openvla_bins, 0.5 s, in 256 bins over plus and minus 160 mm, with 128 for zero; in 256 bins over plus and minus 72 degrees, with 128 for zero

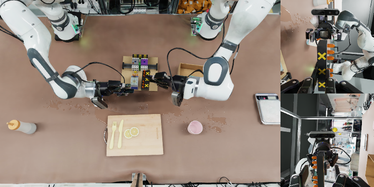R -46 -24 826, 97 -1 -25, 23 42 88, 52. L 49 -74 813, -91 -20 37, -27 -40 -88, 16. Camera 1056, -1 -34 -94

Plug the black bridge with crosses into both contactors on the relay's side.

45 111 145 139 77 135 155 126 120 118 119 134 129 0
